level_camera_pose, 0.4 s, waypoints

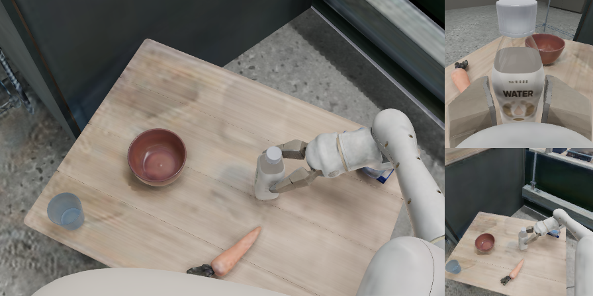R 107 1146 484, -92 37 -9, -10 0 99, 62. Camera 1272, 0 90 43, 100 0 0
R527787371408537491490500599062

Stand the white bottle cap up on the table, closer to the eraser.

R526788371408537490490500599023
